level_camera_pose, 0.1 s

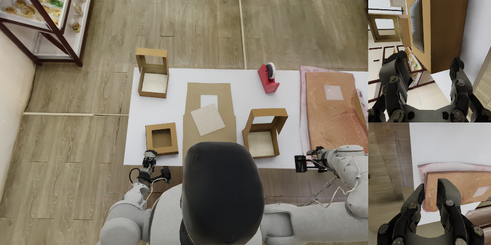R 560 1032 204, -2 97 24, -8 -24 97, 19. L -159 1174 235, 23 40 88, 5 90 -42, 65. Camera 1252, 0 94 33, 100 0 0
R640758301498597524492476597019 L460793309523540588505590458065

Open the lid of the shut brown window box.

R640758301498597524492476597020 L460795309523539589505591458065
